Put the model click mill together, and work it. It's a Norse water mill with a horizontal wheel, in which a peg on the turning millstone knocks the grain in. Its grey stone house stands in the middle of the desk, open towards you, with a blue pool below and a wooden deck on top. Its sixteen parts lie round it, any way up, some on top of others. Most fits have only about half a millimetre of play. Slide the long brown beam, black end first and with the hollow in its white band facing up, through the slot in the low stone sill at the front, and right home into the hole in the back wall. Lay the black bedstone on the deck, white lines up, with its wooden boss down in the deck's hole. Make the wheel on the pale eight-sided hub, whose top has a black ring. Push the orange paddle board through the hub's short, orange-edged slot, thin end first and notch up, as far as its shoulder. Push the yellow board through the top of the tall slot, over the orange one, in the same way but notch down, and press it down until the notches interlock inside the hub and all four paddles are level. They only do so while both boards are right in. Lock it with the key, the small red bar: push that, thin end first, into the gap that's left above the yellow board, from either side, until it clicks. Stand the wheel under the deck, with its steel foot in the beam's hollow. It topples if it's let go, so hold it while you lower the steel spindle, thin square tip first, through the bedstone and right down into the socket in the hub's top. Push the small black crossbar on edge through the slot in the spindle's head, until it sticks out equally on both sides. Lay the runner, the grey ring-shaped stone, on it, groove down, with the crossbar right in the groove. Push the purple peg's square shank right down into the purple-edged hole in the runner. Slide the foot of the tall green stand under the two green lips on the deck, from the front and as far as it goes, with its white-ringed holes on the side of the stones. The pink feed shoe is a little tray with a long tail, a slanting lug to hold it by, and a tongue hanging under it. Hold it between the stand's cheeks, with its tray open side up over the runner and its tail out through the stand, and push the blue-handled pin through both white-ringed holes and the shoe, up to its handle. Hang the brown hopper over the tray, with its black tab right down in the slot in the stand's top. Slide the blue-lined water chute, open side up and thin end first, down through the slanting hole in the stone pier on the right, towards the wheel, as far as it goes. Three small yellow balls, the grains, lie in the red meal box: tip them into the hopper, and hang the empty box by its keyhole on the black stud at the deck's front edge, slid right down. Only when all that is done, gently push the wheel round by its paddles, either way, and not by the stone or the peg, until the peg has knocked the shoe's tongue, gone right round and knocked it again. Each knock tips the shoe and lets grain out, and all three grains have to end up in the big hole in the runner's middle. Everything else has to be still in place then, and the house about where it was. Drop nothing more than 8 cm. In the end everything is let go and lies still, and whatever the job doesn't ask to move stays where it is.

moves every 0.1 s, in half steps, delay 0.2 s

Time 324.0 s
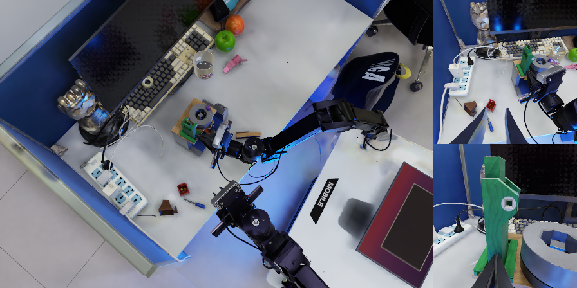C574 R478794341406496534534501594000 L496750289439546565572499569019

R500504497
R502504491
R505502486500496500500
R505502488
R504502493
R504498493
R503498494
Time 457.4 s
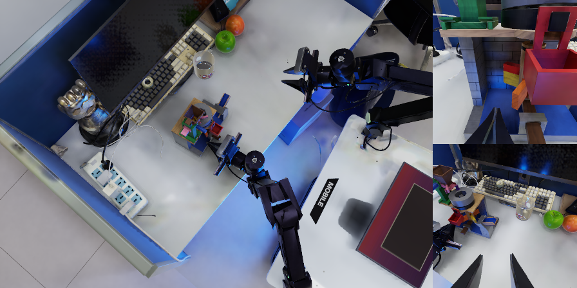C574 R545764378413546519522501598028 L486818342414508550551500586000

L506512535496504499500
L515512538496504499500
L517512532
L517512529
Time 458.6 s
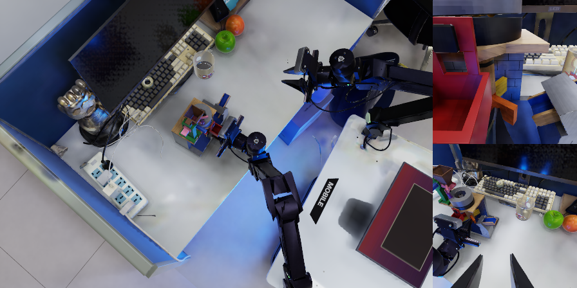C574 R545764378413546519522501598028 L489817358414508551551500586000

L520506502
L515506495
L515504489
L515500489
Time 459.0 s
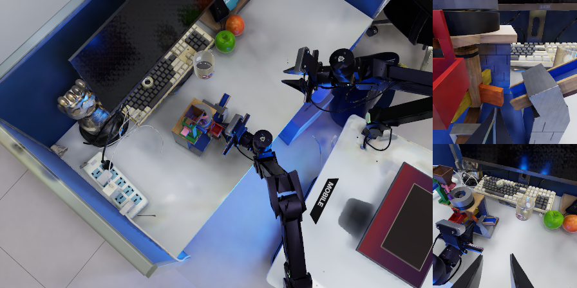C574 R545764378413546519522501598028 L494818360415509551552501586000

L517494494
L514494494
L514494494
L514494494
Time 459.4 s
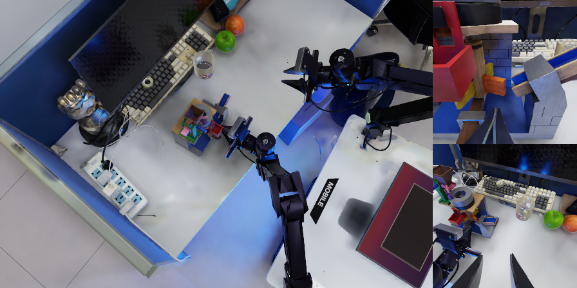C574 R545764378413546519522501598028 L497819357415510551551501586000

L508496497
L503496500
L501498501
hold
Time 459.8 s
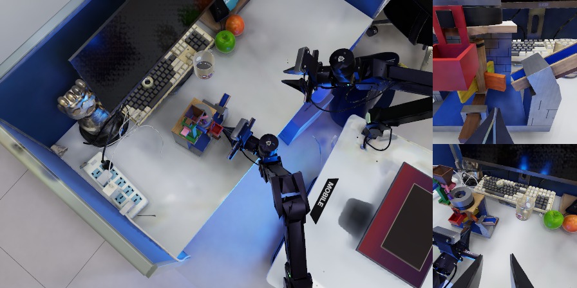C574 R545764378413546519522501598028 L499819356415509551552501586000

hold
hold
hold
L483500474
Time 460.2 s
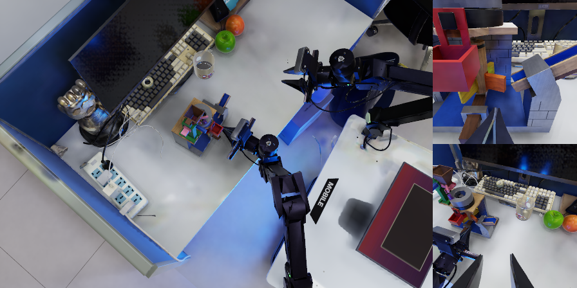C574 R545764378413546519522501598028 L499818356415509551551501586000

L466500451
L464496451500502500500
L458494457
L454496461
L466498475
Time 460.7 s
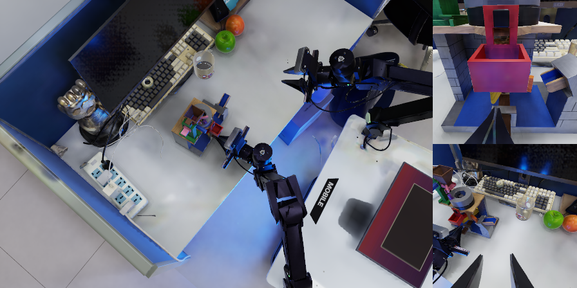C574 R545764378413546519522501598028 L493819347414510551551501586000

L469500499
L473500521
L482506529
L493516531494502500500
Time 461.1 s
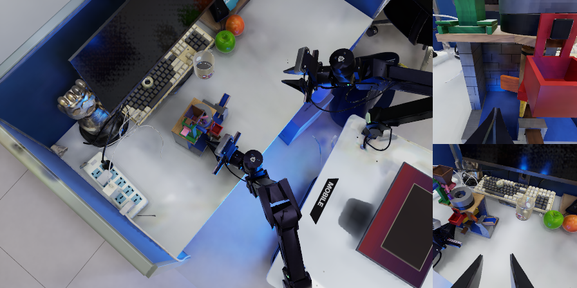C574 R545764378413546519522501598028 L485817344415508551551499586000

L506516532494500500500
L514512532
L517512529
L517512529
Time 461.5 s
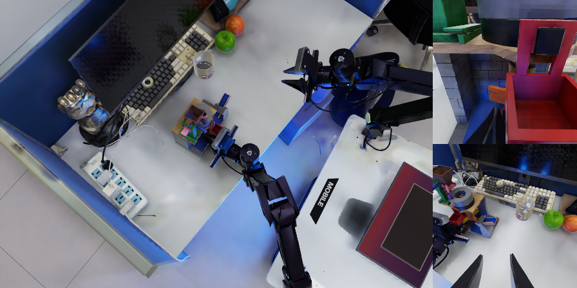C574 R545764378413546519522501598028 L484817350415507552552498586000

L517514529
L517514529
L520514529
L521512527
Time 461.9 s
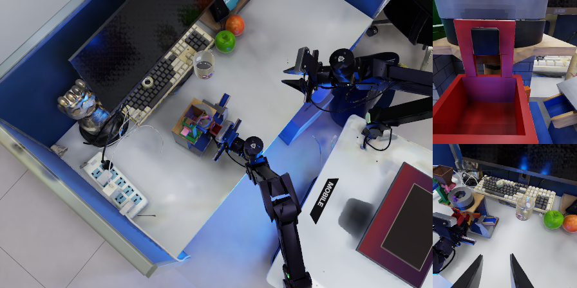C574 R545764378413546519522501598028 L487817355415507551552499586000

L526512519
L529512513
L532512494497500497500
L534510480
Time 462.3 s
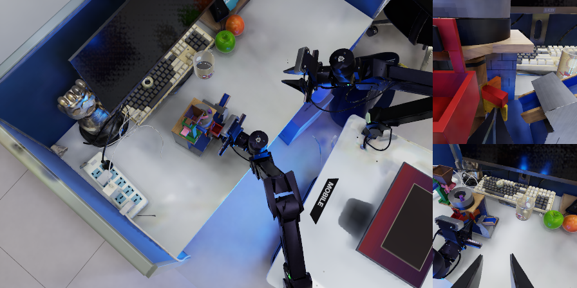C574 R545764378413546519522501598028 L491817360415508552552499586000

L513504455
L491494438501500501500
L484494453
L471494458
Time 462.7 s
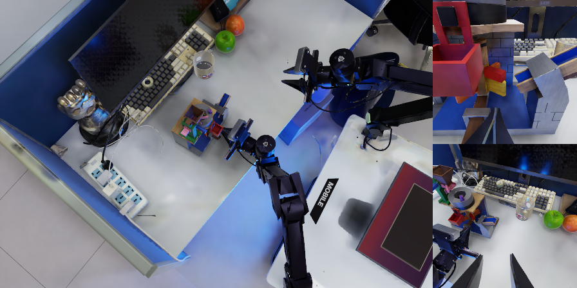C574 R545764378413546519522501598028 L496819354415510552552501585000

L467498453
L471498463
L464498486
L458498505
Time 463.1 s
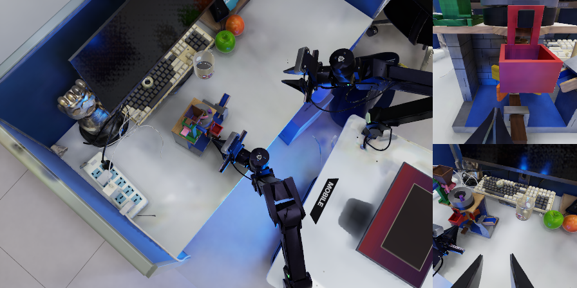C574 R545764378413546519522501598028 L490819344414510551551500586000

L466502520
L479512527
L504516534493504499500
L514512535494504500500
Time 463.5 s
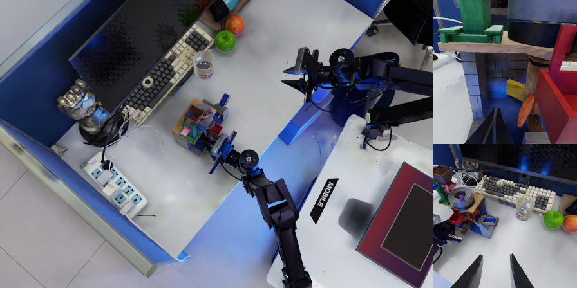C574 R545764378413546519522501598028 L482817344414508551551498586000

L517512535
L516514530
L518514530
L518512527
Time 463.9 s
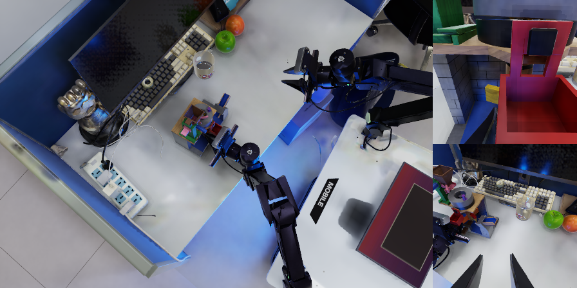C574 R545764378413546519522501598028 L484817350415507552552499585000

L518512527
L518512527
L521514527
L524514524497500497500
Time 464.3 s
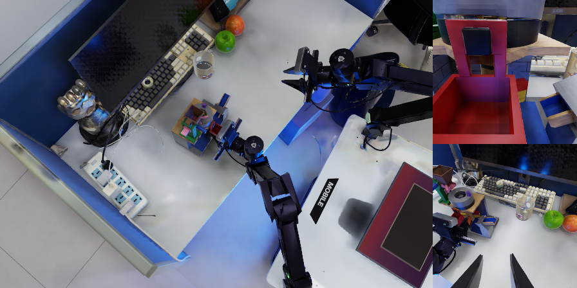C574 R545764378413546519522501598028 L487817356415507552552499585000

L528512514
L529510504
L520508502
L517508494
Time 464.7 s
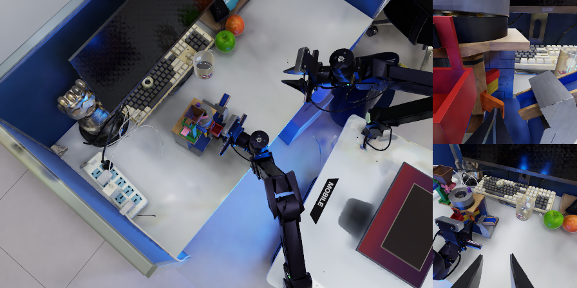C574 R545764378413546519522501598028 L492817360415508552552499585000

L515506489
L515502489
L515496492
L514496491
